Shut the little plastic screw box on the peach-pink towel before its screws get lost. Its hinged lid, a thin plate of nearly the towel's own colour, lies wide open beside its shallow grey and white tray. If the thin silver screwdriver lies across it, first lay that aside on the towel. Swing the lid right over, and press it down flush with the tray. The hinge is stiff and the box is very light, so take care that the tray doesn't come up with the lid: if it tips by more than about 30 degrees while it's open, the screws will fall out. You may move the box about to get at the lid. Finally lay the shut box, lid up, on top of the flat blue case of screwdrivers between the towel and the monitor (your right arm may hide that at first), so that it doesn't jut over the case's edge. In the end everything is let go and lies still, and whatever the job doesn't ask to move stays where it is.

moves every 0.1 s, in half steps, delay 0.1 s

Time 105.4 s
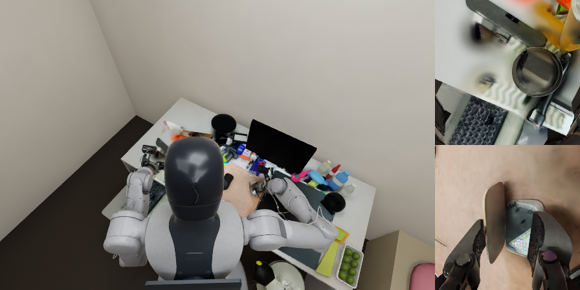C556 R559831394452581534586550503040e608742306 L420781418510558581599502486121e412777293

R515508492496502531500
R515510494496502531500
R515510494496502529500
R515512494496502529500
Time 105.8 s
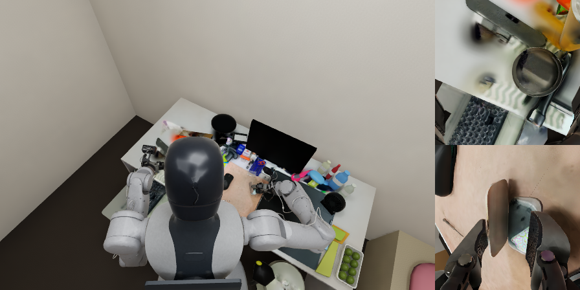C556 R560829393432566533570571502037e606746306 L420781418510558581599502486121e412777293

R511512494496502515500e480530503
R510514497
R507514495
R507514493
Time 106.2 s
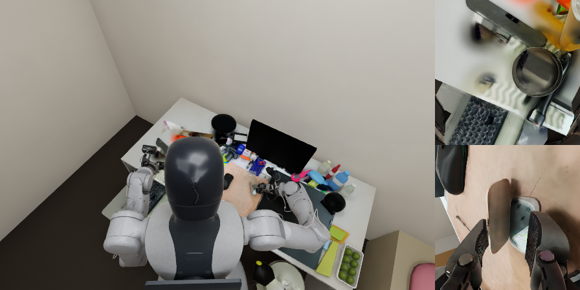C556 R560829394428560533564576502036e603750306 L420781418510558581599502486121e412777293

R505514491
R505514491
R507514491
R505514491
R505514491
R505514491
R505514491
R505514491
R505514491
R505510495496500499488
R506508499496498499488
R506506501498500482490
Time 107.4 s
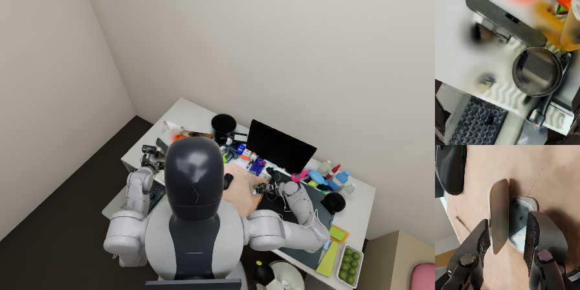C556 R561830393428561532565576501026e604749306 L420781418510558581599502486121e412777293

R504502503502502467500
R505500495503500461500
R505498493503500461500
R503496496503500461500
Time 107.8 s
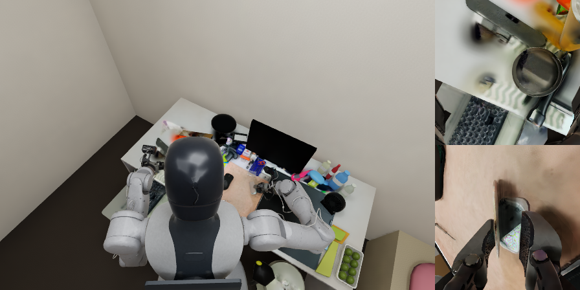C556 R563831394446577535582557500023e607744305 L420781418510558581599502486121e412777293

R502494498505498461500
R502496498505498461500
R501498496503500461500
R500498498503500461500
